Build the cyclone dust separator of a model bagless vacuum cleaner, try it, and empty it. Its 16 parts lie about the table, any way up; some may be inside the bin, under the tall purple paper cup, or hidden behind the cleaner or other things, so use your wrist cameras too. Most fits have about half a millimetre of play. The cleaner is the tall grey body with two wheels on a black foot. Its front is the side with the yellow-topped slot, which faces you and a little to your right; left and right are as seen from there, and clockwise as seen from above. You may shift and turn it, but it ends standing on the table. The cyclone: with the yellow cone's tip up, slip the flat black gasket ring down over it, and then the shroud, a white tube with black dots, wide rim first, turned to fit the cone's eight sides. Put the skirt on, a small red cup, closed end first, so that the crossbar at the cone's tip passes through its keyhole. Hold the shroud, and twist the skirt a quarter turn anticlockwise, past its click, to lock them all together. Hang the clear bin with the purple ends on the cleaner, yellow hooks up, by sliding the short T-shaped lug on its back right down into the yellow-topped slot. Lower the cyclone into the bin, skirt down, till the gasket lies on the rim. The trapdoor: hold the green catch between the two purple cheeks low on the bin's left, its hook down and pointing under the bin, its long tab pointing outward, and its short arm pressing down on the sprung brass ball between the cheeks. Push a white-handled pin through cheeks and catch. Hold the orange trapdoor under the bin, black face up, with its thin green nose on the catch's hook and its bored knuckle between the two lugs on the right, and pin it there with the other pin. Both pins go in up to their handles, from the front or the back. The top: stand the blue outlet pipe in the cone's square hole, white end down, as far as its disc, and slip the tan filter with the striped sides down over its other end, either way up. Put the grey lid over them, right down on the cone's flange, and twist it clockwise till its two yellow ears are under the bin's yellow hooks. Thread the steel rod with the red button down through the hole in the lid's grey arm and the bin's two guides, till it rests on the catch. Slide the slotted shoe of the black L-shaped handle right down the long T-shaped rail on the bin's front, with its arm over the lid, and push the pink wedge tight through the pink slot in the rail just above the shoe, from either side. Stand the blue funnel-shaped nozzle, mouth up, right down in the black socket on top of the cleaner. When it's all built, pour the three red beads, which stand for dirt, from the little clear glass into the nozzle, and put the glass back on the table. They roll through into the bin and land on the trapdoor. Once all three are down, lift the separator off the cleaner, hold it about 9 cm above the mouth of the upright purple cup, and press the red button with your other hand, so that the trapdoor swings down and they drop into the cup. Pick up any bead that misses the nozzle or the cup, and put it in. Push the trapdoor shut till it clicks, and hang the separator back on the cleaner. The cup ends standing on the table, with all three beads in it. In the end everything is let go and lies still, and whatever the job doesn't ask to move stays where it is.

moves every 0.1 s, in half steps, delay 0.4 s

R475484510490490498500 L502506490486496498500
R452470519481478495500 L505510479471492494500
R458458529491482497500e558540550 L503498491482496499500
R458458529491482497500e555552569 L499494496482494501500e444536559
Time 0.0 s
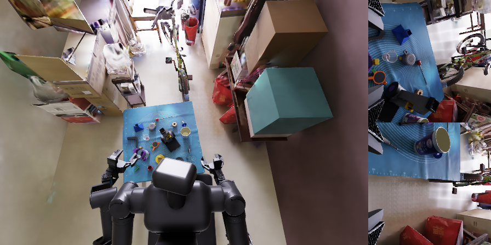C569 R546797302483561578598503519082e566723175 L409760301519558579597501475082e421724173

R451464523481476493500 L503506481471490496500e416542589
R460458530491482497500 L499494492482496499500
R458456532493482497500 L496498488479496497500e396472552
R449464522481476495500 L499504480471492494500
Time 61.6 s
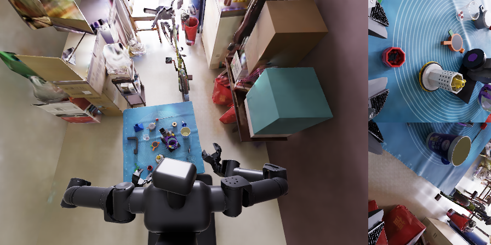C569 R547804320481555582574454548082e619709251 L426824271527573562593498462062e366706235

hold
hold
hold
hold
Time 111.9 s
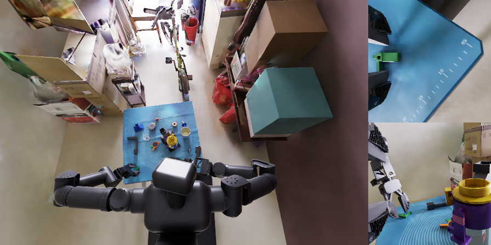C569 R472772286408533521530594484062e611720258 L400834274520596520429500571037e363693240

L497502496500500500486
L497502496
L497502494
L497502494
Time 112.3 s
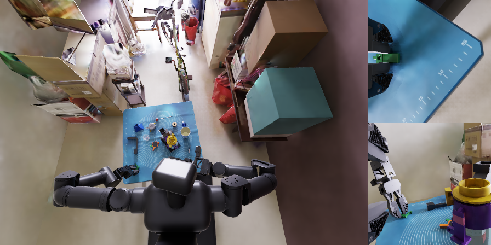C569 R472772286408533521530594484062e611720258 L400834274521596520429501570015e363693240

L497502494
L497502494
L497502496
L497502496
L497502496
L497502496
L497502496
L497502496
L499502496
L499502496
L497486496
L497472496
L503462508
L504458514
L504466512498490498490
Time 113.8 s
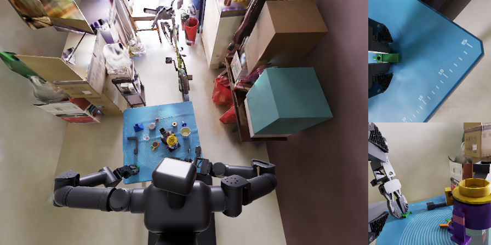C569 R472772286408533521530594484062e611720258 L400834273521596520429501571015e363692238

L502472512493480497490
L506476513491472493490
L506482511489466492490
L506484515489466492490
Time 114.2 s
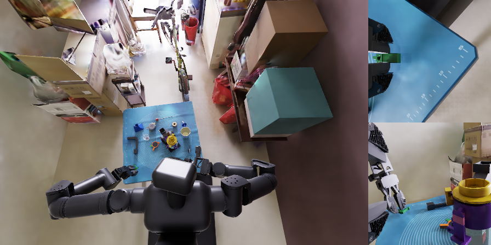C569 R472772286408533521530594484062e611720258 L399827272520596518428502570015e362690227

L504484516491466491490
L504484516490466489490
L506486513490466487490
L507486517490464487490
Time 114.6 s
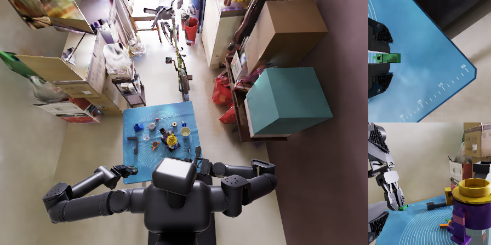C569 R472772286408533521530594484062e611720258 L401824272522597514416511552015e363690224

L509488517490464487490
L511488519492466487490
L513488516492466487490
L513488516494466485490
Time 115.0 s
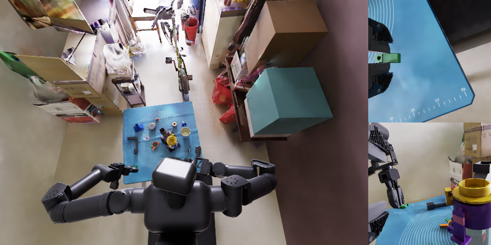C569 R472772286408533521530594484062e611720258 L402821274527596512407523528015e363691224

L515490516493466483490
L515492516493466483490
L515490518493466483490
L517490518495466482490
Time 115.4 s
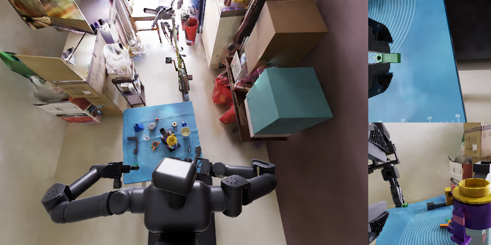C569 R472772286408533521530594484062e611720258 L405818277533593513406533502015e363691224

L517492518495466481490
L518492515495466481490
L517494518497468480490
L521494517497468480490
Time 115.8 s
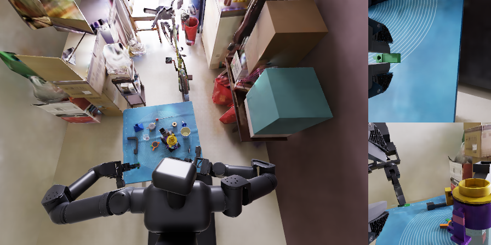C569 R472772286408533521530594484062e611720258 L408817280541589518413545477015e363692223

L518494515497468480490
L521492517499468478490
L519496517497468478490
L521496517497468478490
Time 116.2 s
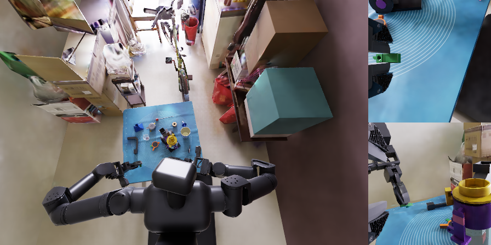C569 R472772286408533521530594484062e611720258 L412815283549583526429555456015e363692221

L521496517499468478490
L511498508500482488490
L511500506499486490490
L513496516500482486490
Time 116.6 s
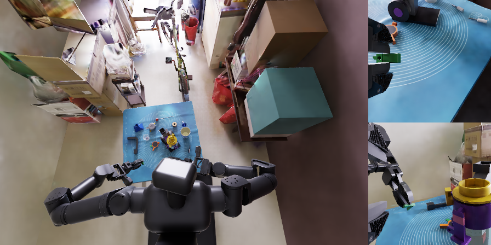C569 R472772286408533521530594484062e611720258 L416814286554576537451564440015e364693221

L514498512500482486490
L507500507499490494490
L507498505499492494490
L510496511501488490490
